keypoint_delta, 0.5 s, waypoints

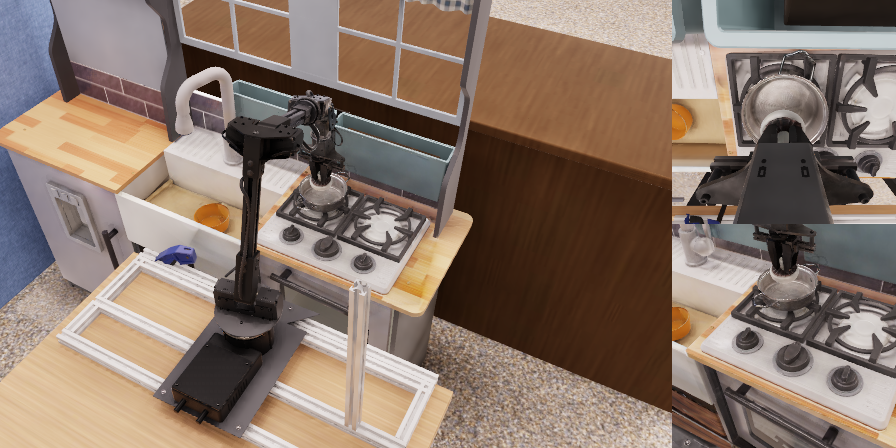R -22 815 975, 1 100 0, 89 -1 -46, 12. Camera 905, 1 70 71, 100 -1 0

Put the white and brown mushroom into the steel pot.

R507533503510500496488500507
